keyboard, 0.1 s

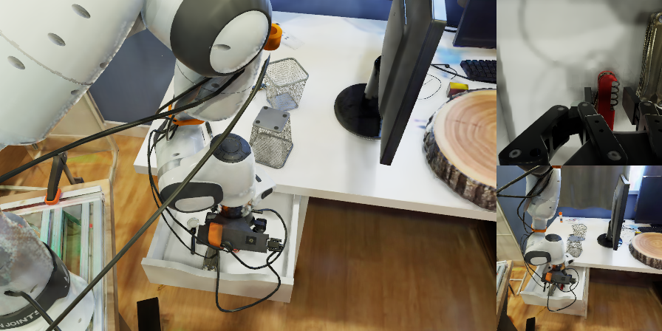R -26 854 486, 2 100 5, -99 1 15, 36. Camera 745, 0 77 64, 100 0 0

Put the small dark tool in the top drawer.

> a2 r26 w2 e1
